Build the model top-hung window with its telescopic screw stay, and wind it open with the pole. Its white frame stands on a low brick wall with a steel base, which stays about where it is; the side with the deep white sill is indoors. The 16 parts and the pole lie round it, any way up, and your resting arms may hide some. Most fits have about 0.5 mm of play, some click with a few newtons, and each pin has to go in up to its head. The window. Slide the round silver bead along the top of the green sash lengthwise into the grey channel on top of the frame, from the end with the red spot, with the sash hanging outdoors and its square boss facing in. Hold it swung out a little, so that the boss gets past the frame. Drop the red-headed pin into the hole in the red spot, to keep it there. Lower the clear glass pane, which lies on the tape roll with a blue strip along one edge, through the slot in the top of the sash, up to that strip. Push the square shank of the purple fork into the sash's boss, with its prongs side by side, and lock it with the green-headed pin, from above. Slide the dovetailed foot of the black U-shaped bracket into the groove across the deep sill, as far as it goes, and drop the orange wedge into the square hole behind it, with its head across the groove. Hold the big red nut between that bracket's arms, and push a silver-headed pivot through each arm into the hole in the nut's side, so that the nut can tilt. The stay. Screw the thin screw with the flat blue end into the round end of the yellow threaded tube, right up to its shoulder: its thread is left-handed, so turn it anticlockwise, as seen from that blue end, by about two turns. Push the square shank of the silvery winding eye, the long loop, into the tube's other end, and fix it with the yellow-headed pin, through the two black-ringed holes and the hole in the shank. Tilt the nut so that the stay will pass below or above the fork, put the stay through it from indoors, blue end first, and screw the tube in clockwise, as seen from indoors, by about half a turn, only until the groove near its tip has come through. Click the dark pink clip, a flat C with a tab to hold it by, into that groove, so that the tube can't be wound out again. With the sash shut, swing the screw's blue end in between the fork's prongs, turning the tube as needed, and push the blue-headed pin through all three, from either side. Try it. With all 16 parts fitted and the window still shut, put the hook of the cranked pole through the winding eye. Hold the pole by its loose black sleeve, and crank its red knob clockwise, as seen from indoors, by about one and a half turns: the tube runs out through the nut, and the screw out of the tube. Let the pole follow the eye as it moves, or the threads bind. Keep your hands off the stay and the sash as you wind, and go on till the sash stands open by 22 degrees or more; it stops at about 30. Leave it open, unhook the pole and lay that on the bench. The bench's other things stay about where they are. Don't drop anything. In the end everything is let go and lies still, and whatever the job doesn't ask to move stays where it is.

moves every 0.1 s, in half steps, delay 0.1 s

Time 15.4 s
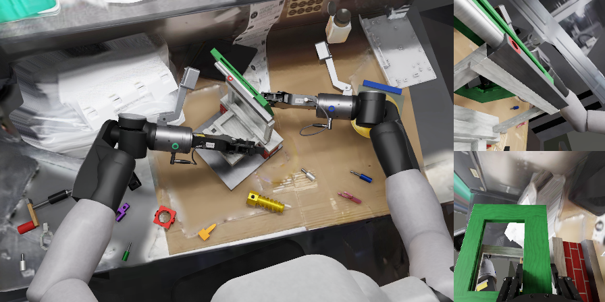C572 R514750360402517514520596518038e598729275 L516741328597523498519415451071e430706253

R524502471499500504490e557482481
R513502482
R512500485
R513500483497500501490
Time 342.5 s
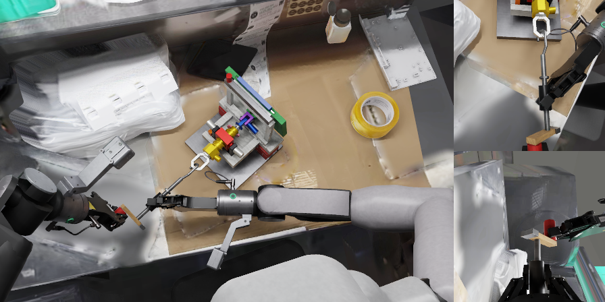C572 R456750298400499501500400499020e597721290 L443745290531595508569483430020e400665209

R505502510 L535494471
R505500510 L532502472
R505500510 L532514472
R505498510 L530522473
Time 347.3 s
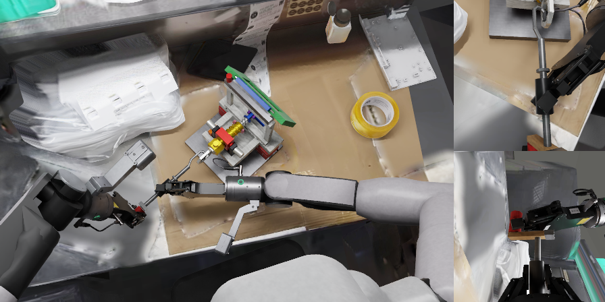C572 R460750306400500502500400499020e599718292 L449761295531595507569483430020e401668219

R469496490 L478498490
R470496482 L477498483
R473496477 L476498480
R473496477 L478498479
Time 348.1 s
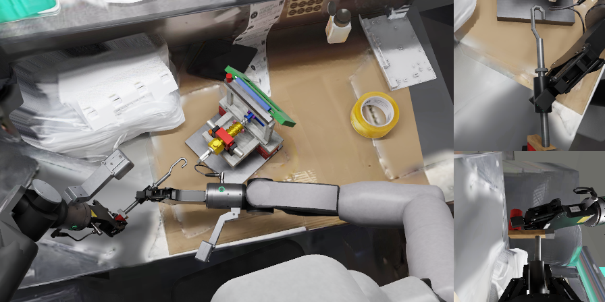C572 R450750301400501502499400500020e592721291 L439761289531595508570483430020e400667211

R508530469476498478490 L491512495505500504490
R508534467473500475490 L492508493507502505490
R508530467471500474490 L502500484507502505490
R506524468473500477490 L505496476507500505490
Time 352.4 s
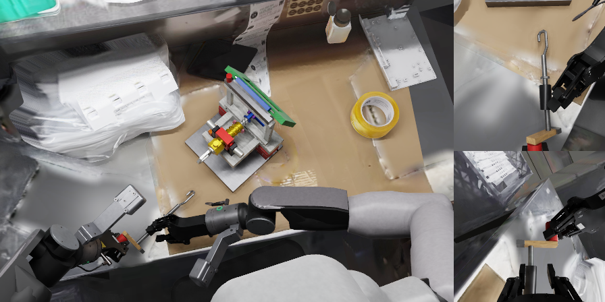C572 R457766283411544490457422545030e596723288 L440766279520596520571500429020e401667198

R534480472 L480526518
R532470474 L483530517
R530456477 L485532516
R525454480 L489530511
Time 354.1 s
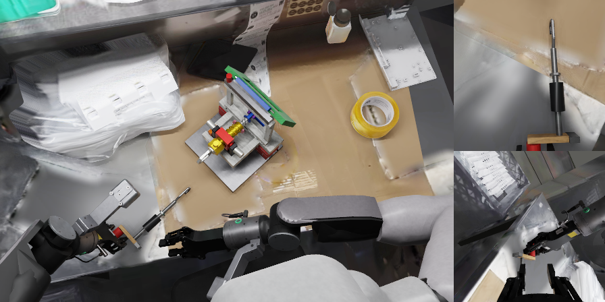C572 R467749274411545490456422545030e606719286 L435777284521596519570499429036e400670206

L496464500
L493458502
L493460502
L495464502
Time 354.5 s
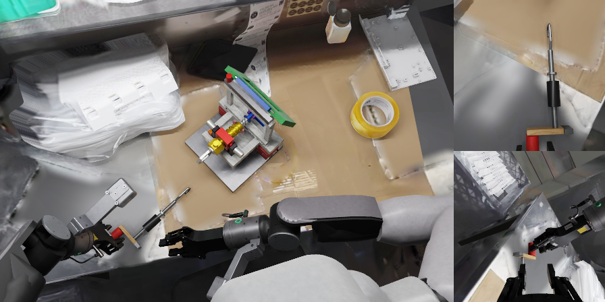C572 R467749274411545490456423545030e606719286 L434771283521596519570499429036e401668202

L497476503
L497480503
L497482501
L497480503
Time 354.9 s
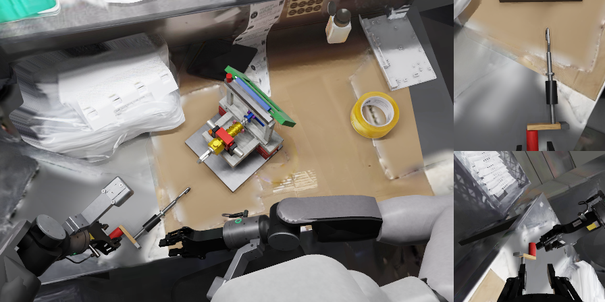C572 R467749274411545490456423545030e606719286 L434767283521596519570499429036e401667200

L497482503
L497482503
L497482501
L497486503
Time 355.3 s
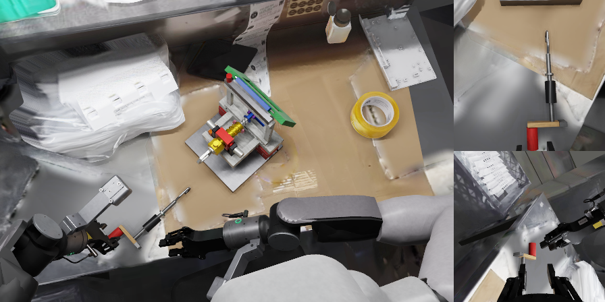C572 R467749274411545490455423545030e606719286 L434763283521596519570499429036e401667199

L497492503
L497496503
L499496502
L499496502
L499496502
L497498503
L499498504
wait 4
R503496514507498498500
R506492530515498495500
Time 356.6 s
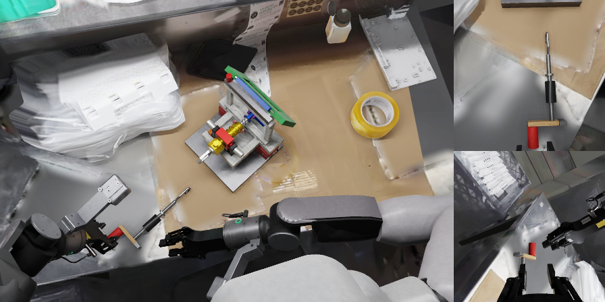C572 R467749274412545490455423544030e606718287 L433762283520596519570499429036e401666198

R509484561534494489500
R512476582549490484500
R512470592561488481500
R512470592568486479500
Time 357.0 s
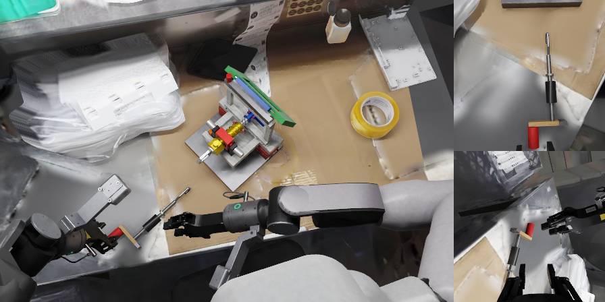C572 R470748286417556498445419521030e605714294 L433762283520596519570499429036e401666198

R509470589570486480500
R508472585570486480500
R507472578568484479500
R507474578569484477500
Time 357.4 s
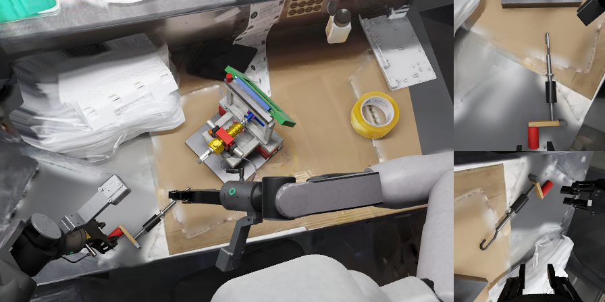C572 R472744304426564520432430476030e600705303 L433762283520596519570499429036e401666198

R509476578569484477500e480474524
R509478578569484477500e484478520
R509480578568486479500
R510482579566486478500
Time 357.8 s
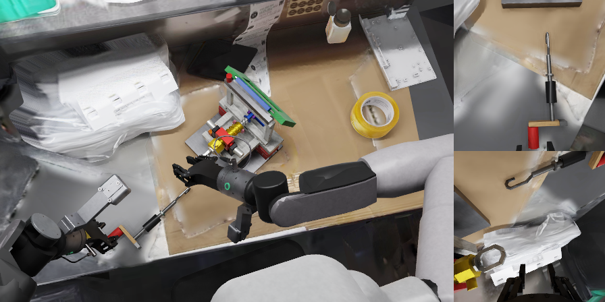C572 R474739320433560544428464440030e597700309 L433762283520596519570499429036e401666198

R511484583565486476500
R513482589567488476500
R513484584557490481500
R512490575545490483500
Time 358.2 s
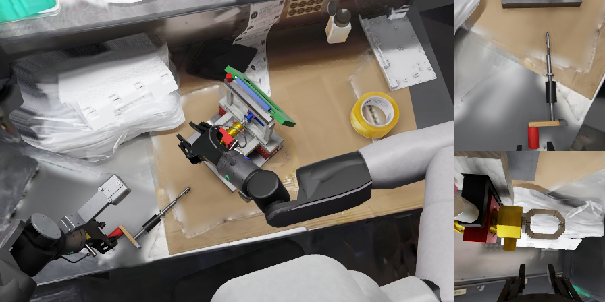C572 R476735337436544563432507427030e596694312 L433762283520596519570499429036e401666198

R509490559530494488500
R508494541518498492500
R503496520508498497500
R502500507
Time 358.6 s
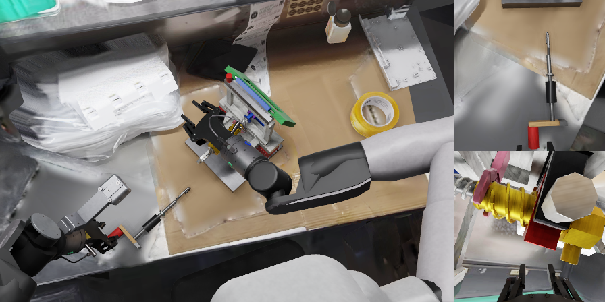C572 R478734347437536569437527427030e596690314 L433762283520596519570499429036e401666198

hold
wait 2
R501492496
R504486491
R509468478
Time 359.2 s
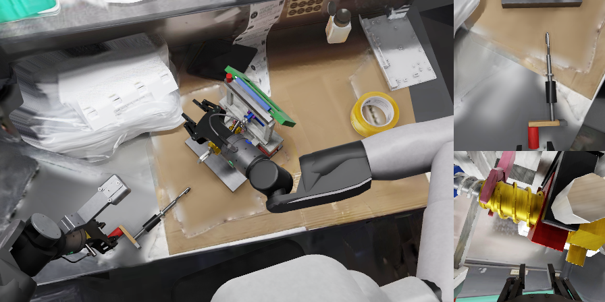C572 R478733347437536568437528427030e597689314 L433762283520596519570499429036e401666198

R513456471
R514442463
R516438459
R512444464
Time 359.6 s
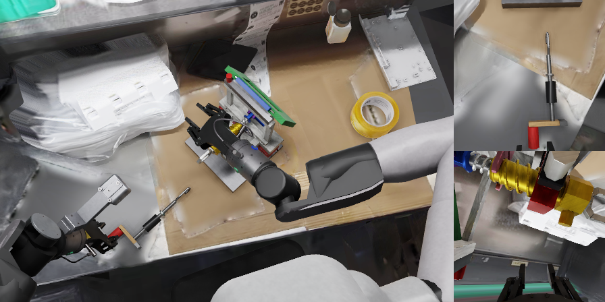C572 R481725341437536569437528427030e599687313 L433762283520596519570499429036e401666198

R510452469
R508468479
R503476486e506508496
R503488493e504510495
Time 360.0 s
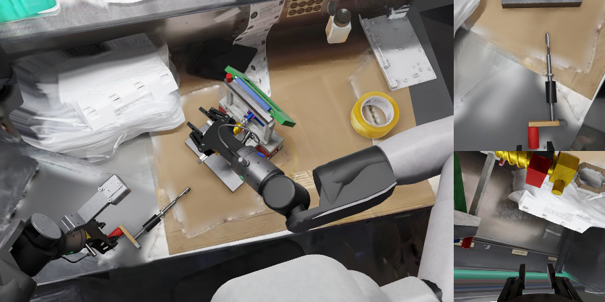C572 R483717336437536569437528427030e601686314 L433762283520596519570499429036e401666198

R501498496
hold
hold
hold
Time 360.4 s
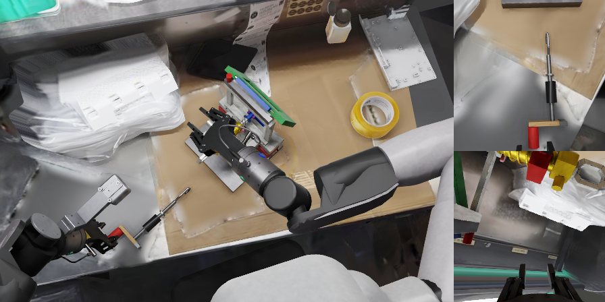C572 R483716335436536568437528427030e601687313 L433762283520596519570499429036e401666198

hold
hold
hold
hold
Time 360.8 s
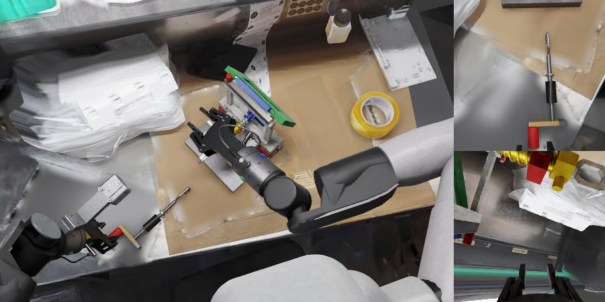C572 R483716335437536568437527427030e601687313 L433762283520596519570499429036e401666198

hold
hold
hold
hold
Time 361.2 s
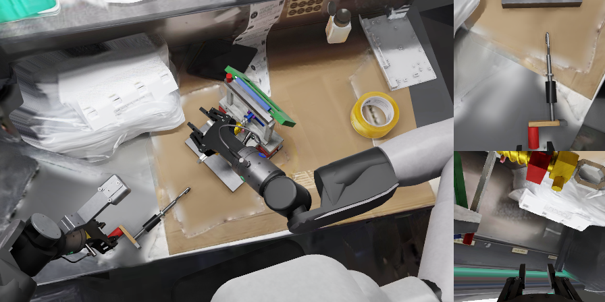C572 R483716335437536568437527427030e601687313 L433762283520596519570499429036e401666198

hold
hold
hold
hold
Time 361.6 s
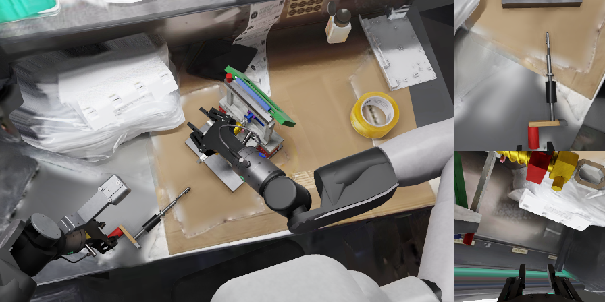C572 R483716335437536568437527427030e601687313 L433762283520596519570499429036e401666198

done
